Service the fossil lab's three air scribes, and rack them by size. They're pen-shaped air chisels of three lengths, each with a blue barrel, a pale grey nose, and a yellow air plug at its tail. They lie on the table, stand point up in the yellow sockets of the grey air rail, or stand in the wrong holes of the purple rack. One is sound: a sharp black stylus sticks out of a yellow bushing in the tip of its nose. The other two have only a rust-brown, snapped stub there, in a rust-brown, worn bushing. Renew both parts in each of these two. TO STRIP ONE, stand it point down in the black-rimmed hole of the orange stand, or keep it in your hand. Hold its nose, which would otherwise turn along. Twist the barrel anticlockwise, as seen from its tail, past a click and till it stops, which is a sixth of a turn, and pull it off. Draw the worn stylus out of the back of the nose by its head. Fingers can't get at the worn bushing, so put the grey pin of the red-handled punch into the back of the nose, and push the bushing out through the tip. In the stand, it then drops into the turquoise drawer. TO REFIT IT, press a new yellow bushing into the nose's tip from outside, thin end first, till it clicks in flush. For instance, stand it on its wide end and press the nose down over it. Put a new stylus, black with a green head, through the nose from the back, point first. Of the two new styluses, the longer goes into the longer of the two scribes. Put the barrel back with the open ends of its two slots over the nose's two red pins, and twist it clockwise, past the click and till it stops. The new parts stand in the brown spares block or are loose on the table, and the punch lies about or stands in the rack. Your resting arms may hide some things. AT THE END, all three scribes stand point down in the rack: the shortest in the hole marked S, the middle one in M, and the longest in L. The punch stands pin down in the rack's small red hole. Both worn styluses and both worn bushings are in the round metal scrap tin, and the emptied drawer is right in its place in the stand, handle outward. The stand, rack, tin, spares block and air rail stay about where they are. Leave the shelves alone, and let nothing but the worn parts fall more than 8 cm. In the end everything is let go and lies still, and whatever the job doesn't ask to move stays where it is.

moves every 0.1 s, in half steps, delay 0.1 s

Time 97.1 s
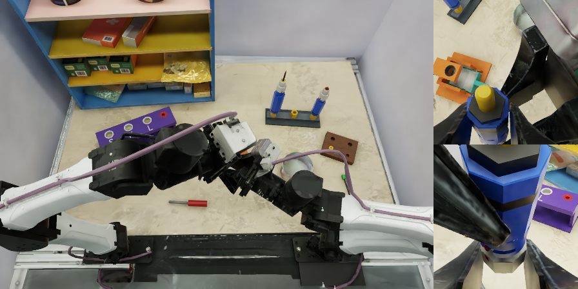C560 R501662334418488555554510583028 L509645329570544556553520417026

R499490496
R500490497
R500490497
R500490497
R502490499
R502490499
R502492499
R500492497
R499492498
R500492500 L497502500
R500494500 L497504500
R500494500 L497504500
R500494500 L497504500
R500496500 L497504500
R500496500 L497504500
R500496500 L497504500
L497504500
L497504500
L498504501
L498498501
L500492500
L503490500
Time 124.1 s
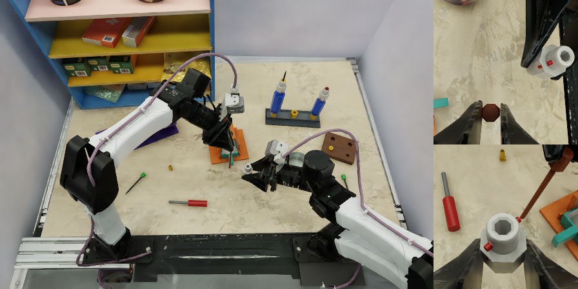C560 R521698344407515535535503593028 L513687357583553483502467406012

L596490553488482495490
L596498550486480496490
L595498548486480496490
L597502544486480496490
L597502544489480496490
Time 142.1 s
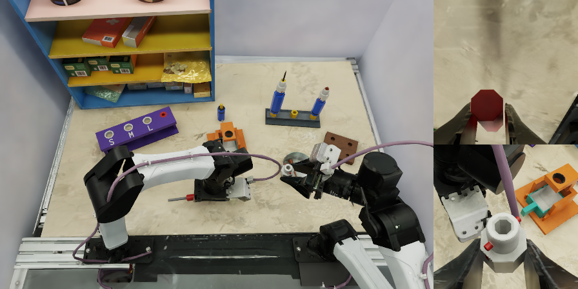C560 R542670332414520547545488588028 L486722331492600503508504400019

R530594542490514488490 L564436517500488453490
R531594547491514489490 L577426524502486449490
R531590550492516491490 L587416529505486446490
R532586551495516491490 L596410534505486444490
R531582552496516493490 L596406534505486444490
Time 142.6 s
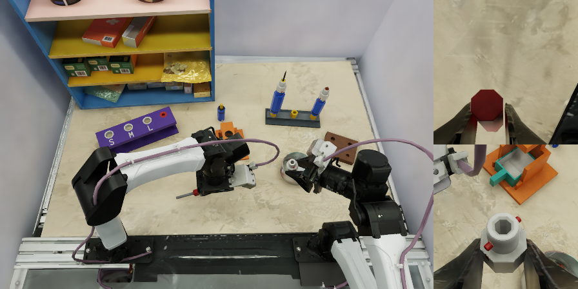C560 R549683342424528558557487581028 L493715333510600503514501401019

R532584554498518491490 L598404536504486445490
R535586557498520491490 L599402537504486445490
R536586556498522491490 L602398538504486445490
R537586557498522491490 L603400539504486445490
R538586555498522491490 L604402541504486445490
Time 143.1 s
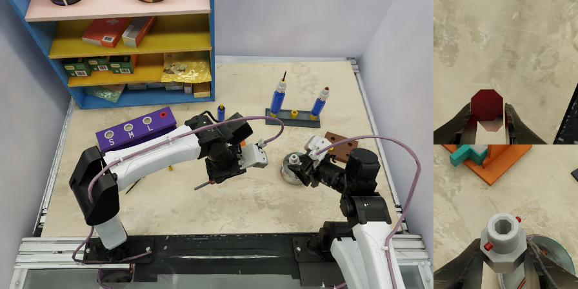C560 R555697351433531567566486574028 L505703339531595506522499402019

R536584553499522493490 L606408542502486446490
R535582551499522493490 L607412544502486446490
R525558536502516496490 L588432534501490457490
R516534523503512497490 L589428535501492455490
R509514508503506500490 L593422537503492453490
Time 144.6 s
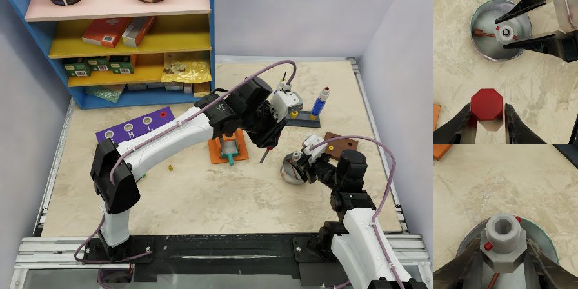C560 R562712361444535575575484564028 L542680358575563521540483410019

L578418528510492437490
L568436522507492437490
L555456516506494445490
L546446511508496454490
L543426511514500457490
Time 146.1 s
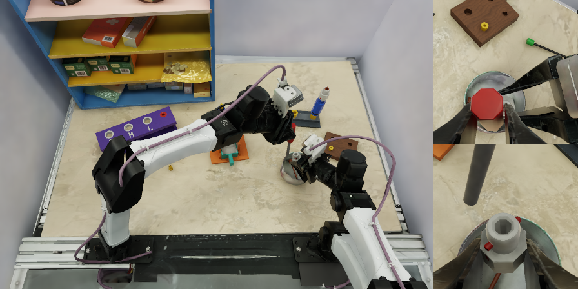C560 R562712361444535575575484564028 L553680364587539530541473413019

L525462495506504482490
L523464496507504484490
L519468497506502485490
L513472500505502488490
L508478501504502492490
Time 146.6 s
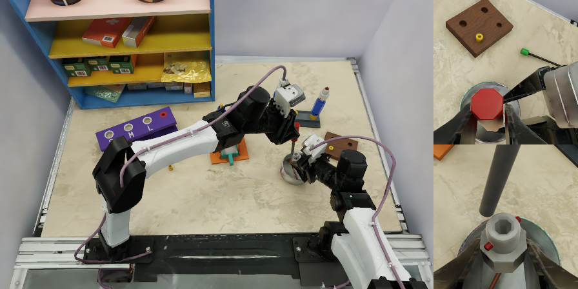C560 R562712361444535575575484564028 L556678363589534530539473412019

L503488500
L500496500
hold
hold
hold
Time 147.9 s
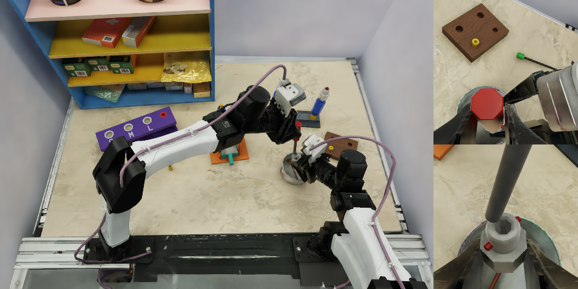C560 R562712361444535575575484564028 L556677363590533529538472412019

L497482503
L498484501
L497488503
L497488503
L498490501
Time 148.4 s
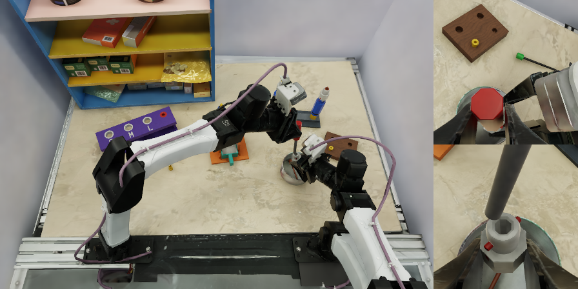C560 R562712361444535575575484564028 L556676363590533529538472412019

L498490501
L498490501
L498490501
L498494501
hold
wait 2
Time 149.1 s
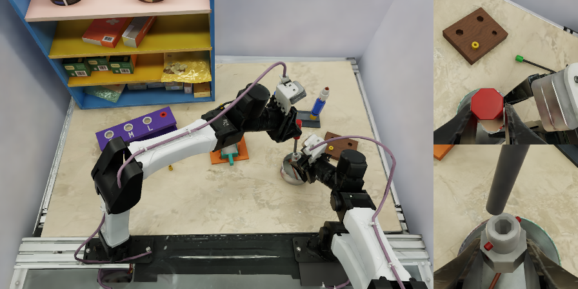C560 R562712361444535575575484564028 L556674363590532529538473412019

hold
L503508503
L504512502499500498490
L507516502
L510520499
L510524499
L512530498
L511536501
L511540501
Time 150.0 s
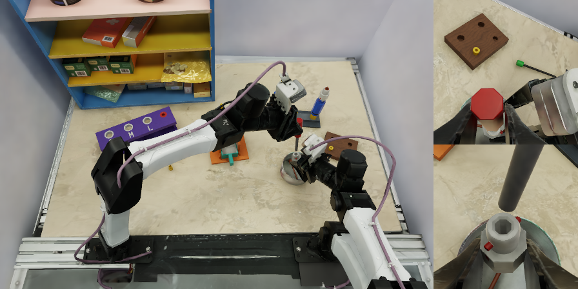C560 R562712361444535575575484564028 L556673363591530530538473412019

L511548501
L512554498495502504490
L510554499494502505490
L510558499494502505490
L509560498492502506490
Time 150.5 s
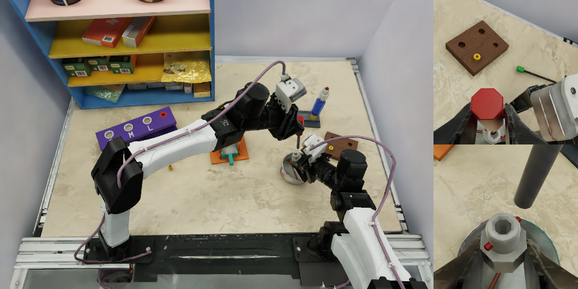C560 R562712361444535575575484564028 L557672364591528531538474411019

L509560498492502506490
L507562496492502509490
L507564496492502509490
L507562496492502509490
L506548498492502506490
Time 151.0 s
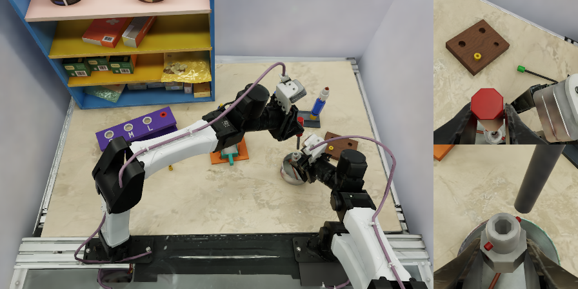C560 R562712361444535575575484564028 L557675364591529530538474411019

L505524496
L502502496
R498496501 L501502494
R498496501 L501502494
R498496501 L501502494
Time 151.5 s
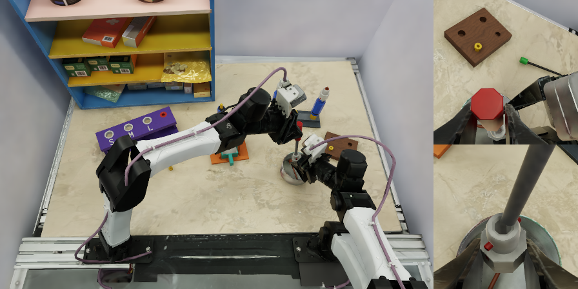C560 R562713361444536575576484564028 L558679364590531530538473412019

R498496501 L499502496
R498496501 L499502496
R498496501 L499502496
R498496501 L500502497
R498496501 L500502497
R500496500 L500502497
R500496500
R498496501
R497496500
R497496500 L499504498
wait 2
L499504498
L495506494504498499490
L491510489510496494490
L489512483514494488490
R498496501 L487512482518492487490
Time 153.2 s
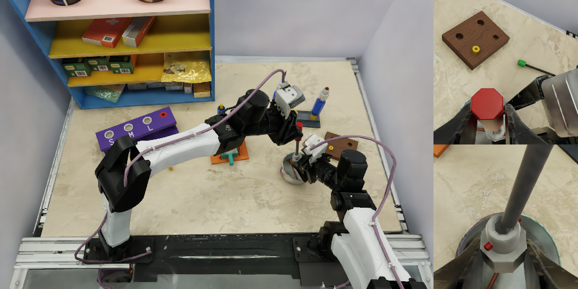C560 R562713361445537575576485563028 L557679364591527530537473411019

R500494503 L489512483517492489490
R498492504 L489514483518492490490
R498492504 L494514487515494493490
R498492504 L493516485516494494490
R498492504 L494518484516494494490
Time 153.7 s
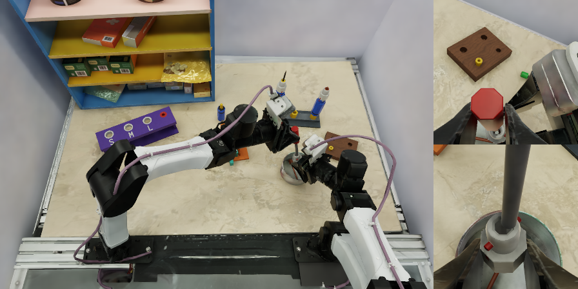C560 R562713360445537575576485563028 L555680361592515535538477410019

R497492503 L493520485514494498490
R497492503 L495520488511494501490
R497492503 L498518491507496505490
R497494503 L496520493504496507490
R497498500 L496526493502498509490
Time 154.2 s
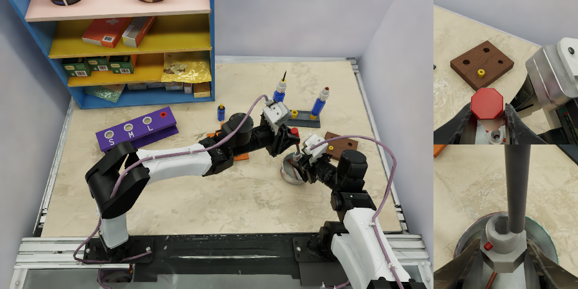C560 R563712361445536576576484563028 L555679360592508537538480410019

L496528493501498510490
R496502498 L496528493501498510490
R497502497 L496530493499498511490
R497502497 L496530493499498511490
R497502497 L492518496501498510490
R497502497 L490506501499498508490
R497502497 L487496503498498507490
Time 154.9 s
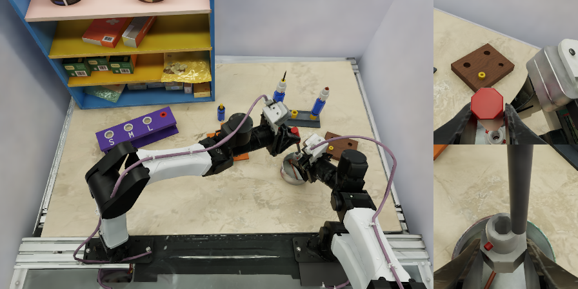C560 R563712361445535576576483563028 L555678360592507537538481410019

R499502498 L487486503499498506490
R502504499 L487474506
R503506500 L486466509500498503490
R506506501497504497490 L488454510500500500490
R508508501495506497490 L486446512
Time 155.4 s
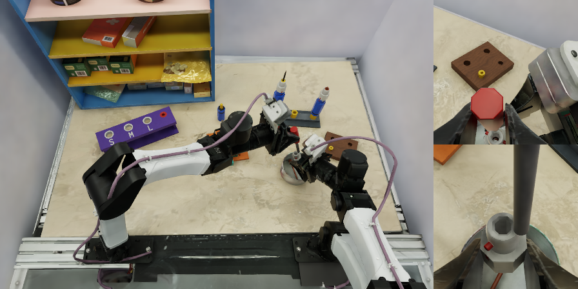C560 R561711361442533574574484565028 L554677360592508537538480410019

R510512499495506497490 L486450509
R510512499495506497490 L488450507
R510512499495506497490 L488450507505498493490
R510512499495506497490 L489450509505496493490
R507512499495506497490 L491450511506496492490
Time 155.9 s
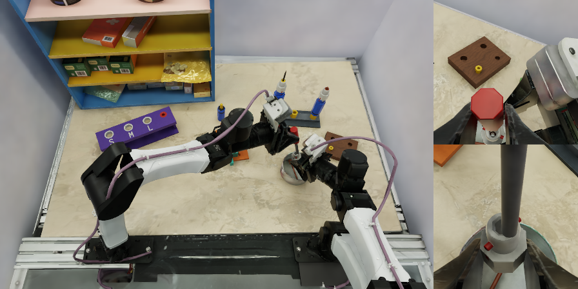C560 R561711361443533575575483565028 L554677359593511535537479409019

R506510498495504497490 L491448511506494492490
R502510496494502499490 L492446512508496491490
R501512494 L493448511507496489490
R501516492493500501490 L496454511507496489490
R501516492493500501490 L498470507506496492490
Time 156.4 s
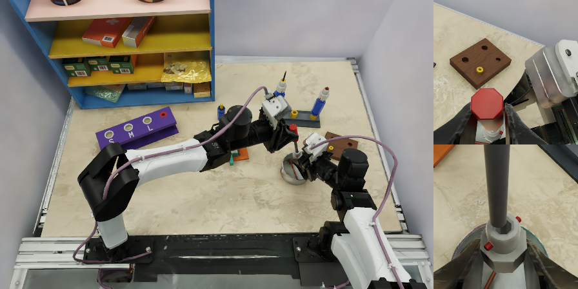C560 R562710362445533576576482563028 L553674360593510536537480409019

R499516493493500501490 L503484503503498495490
R501512494 L503494503
R499510496 L504496502
R500508497 L504496502
R500506497
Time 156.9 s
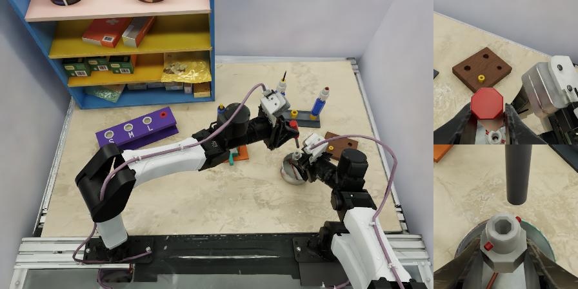C560 R562711361444535575576484563028 L553671360593508536537480409019

R500506497
R500504497 L501506502
R500504497 L501508502
R499504498 L501508502
R499504498 L503510500
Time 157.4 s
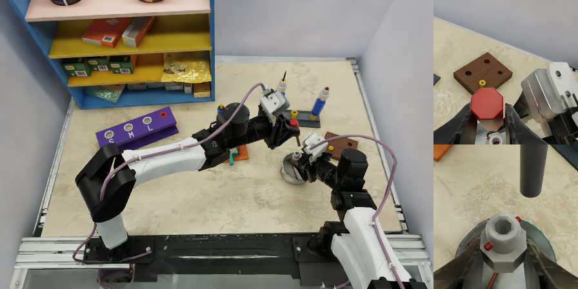C560 R562711361444536575576484563028 L553670361593506537537480409019

L502510499
L502510499
L501510502
L501510502
L501508502
L505516503493502511490
L511522507487506519490
L514528507482508525490
L511538507477508529490
L506550501476508530490
L503558497474510532490
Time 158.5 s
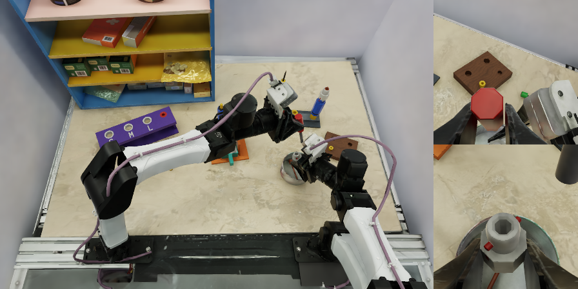C560 R562712361444536575576484564028 L556667363593512536537479410019

L503560495476512533490
L502554493476512530490
L498546491481510524490
L493542488485508520490
L491536486489506515490
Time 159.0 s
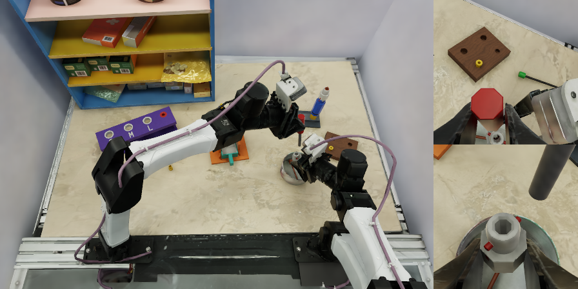C560 R562712361444536575576484564028 L557671365591526531538475411019

L493528488491506511490
L495522491494504508490
L498518491495504507490
L498516494497504505490
L499510496
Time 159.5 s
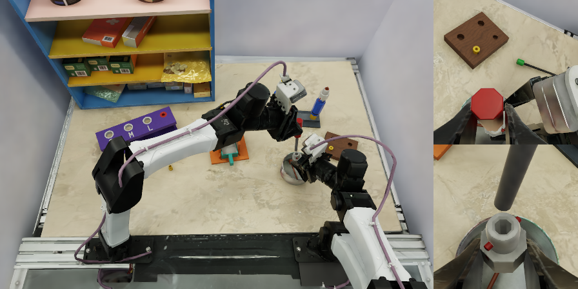C560 R562712361444536575576484564028 L556674364590531529538473411019

L500506497
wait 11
L503498497500500497490
L506500495
L506500495
L505502496
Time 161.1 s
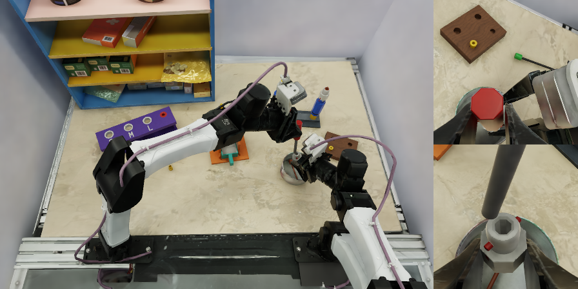C560 R562712361444536575576484563028 L556675363590533527537472411019

L504502499
L503504500
L502504499
hold
hold
L502506499
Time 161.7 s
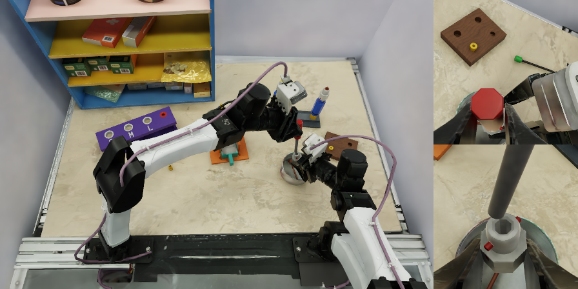C560 R562712361444536575576484563028 L557675363591532527536473411019

L500508497
L499510498
L497510497
L497512497
L497510497
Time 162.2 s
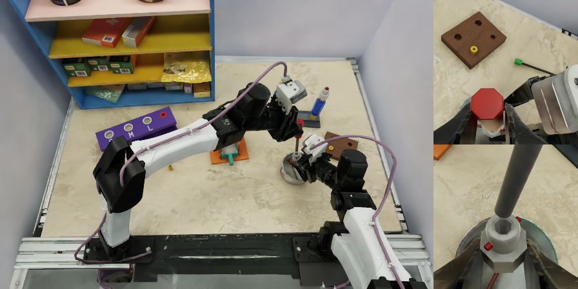C560 R562712361444536575576484563028 L557675363591531528536473411019

L500506497
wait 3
L502506496
L503512495
L503516495
L506518495
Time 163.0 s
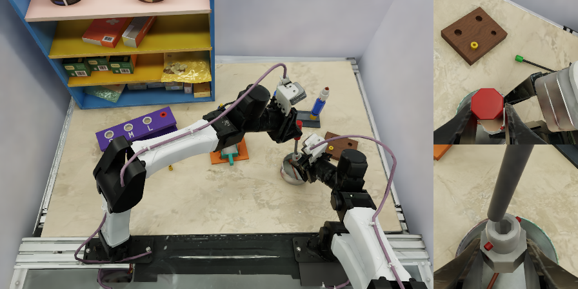C560 R562712361444536575576484563028 L557676363591532528537472411019

L507514499
L510512502500502497490
L510512502
L511512504
L508514501
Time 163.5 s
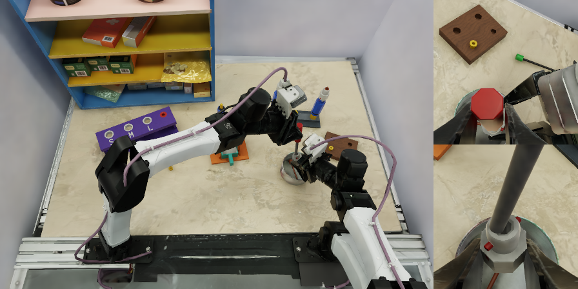C560 R562712361444536575576484564028 L558679363591532528537472411019

L506518498
L505516496
L503510497
L503508497
L503508497
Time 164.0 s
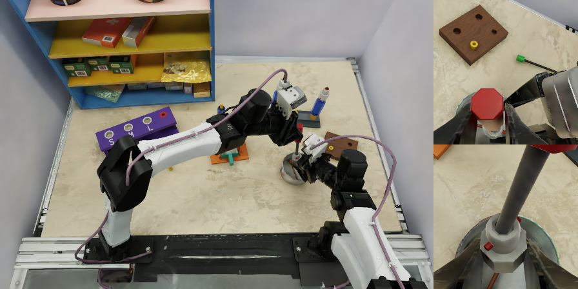C560 R562712361445536575576484563028 L558680363591531528537472411019

L503508497
L503508497
L503508497
L503508497
L502508496
L502506496
R497496500 L502506496
R498494501 L500504497
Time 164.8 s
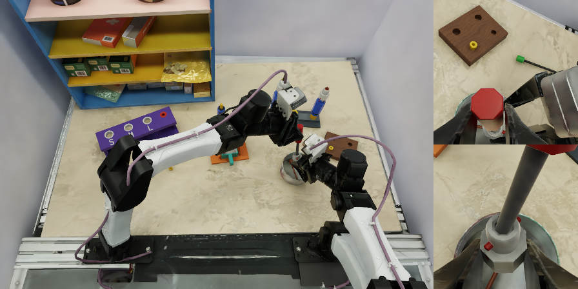C560 R562713361445537575576484563028 L558680363591531528537472411019

R498494501 L500504497
R498494501 L500504497
R496494501 L500504497
R496494501 L500504497
R496494501 L500502497
R496494501 L500502497
R496494501 L500504497
R496494501 L500504497
R496494501
R496494501
R497494500
R497494500
R497494500
R497494500 L496506493503498497490
R497496500 L493508488509496492490
R497494503 L490510485514494488490
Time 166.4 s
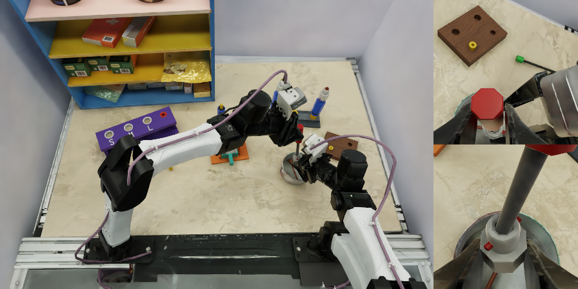C560 R563713360445538575576485563028 L559681363591530527536472411019

R497488505507498499490 L487506485517492486490
R498482510510498499490 L487502487518490485490
R498482510510498499490 L487504487520490486490
R498482510510498499490 L491502489515490490490
R498482510510498499490 L492500491515490490490
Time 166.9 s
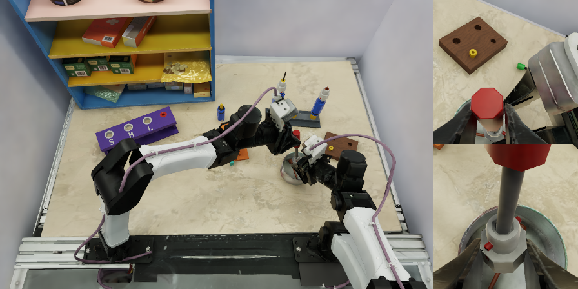C560 R563714360445539574576487563028 L557684360593519531535476410019

R498482510510498499490 L489498491515490490490
R498484510510498499490 L488494492514492491490
R499486508507500499490 L491490495510494494490
R504494507 L492480499507494496490
R505500503 L493480498503496497490
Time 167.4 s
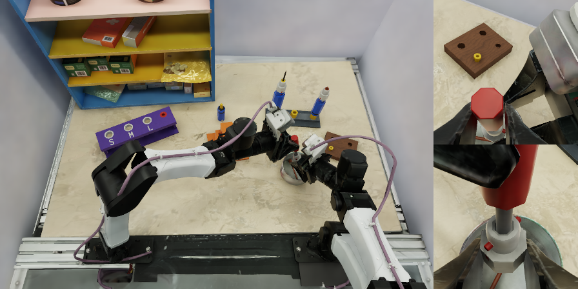C560 R562712361443535575575485564028 L556686359593513535537481409019

R504504502 L493482498
R506504501 L493482498
R506506501 L493484498
R506506501 L493484498
R506506501 L494484499
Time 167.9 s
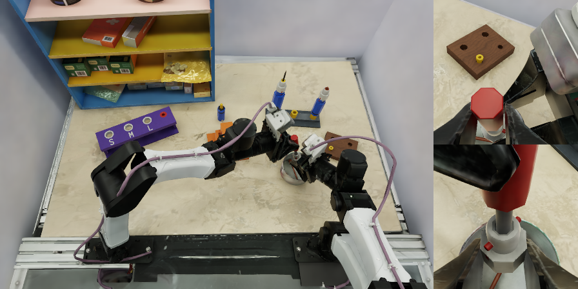C560 R561711361443535575575484564028 L556686359592513536538482409019

R508506501 L497486500
R510508499 L497488500
R510508499496504498490 L499488498
R510508499496504498490 L499488498
R508508501 L500490500
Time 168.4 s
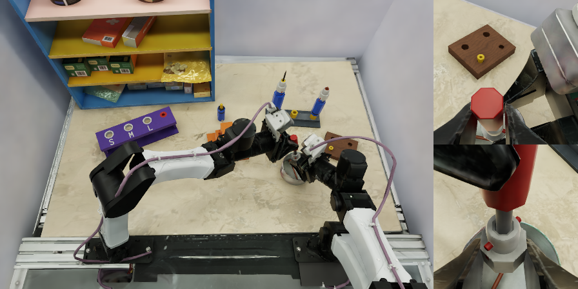C560 R561711361443534574574484565028 L556686359592513537538482409019

R508508501 L500490500
R508508501 L500490500
R508508501 L500490500
R508508501 L501490502
R507508499 L501490502
R507506499 L501490502
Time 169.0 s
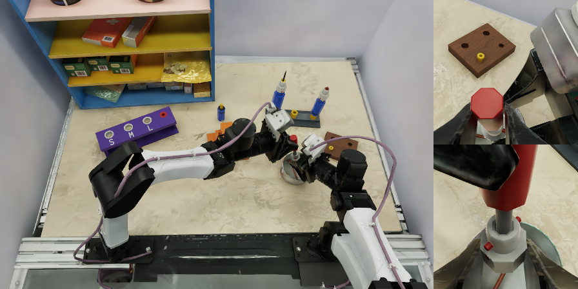C560 R560711361442534574574484565028 L555686358592513537539482410019

R506506501 L501490502
R506506501 L501490502
R506506501 L501490502
R506504501 L501490502
R506504501 L501490502
R506506501 L501490502
R504504502 L503498500
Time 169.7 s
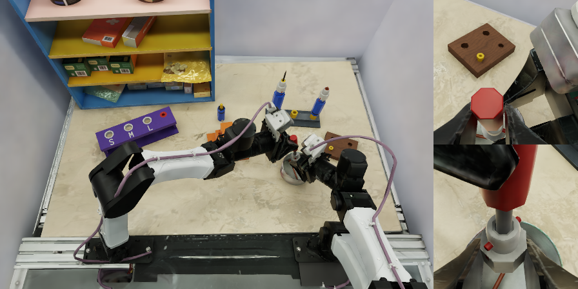C560 R561711360442535574574484566028 L555686358592513537539482410019

R504500502502504499490 L504506499
R500494503 L506518501501502502490
R494490502 L507530499
R491488502505496503490 L507540496
R491486502505496503490 L510548497499504506490
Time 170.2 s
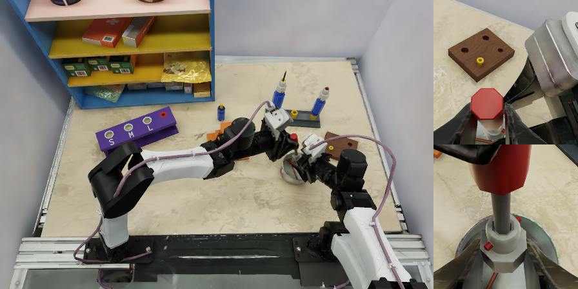C560 R562712361445537575576483563028 L555684359592511537538481410019

R487482503507494505490 L509560495498504507490
R487480503509492505490 L508568494498504510490
R485476504509492505490 L509578492496504511490
R484472506511492507490 L508586491496504514490
R481468505512490505490 L508596488493506516490
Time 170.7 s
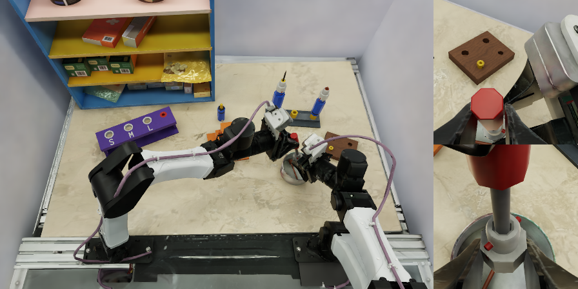C560 R563712361446537576576482563028 L556684359592510537538481410019

R478464505514488507490 L507604486491506518490
R477462506515488508490 L506612485491506520490
R475458508516488507490 L504620483490506522490
R476454509516488507490 L503624482489506525490
R475450511519486507490 L502630480488506526490
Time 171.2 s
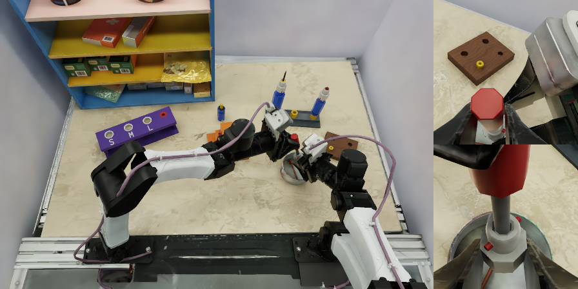C560 R563712361447537576576482562028 L556685359593509537538481409019

R475448511520486509490 L502636480486504527490
R473444512522486508490 L501642479487504529490
R473440515522486508490 L499646477486504530490
R473438515525486508490 L496648477487504532490
R473438515523486509490 L496642477487504532490
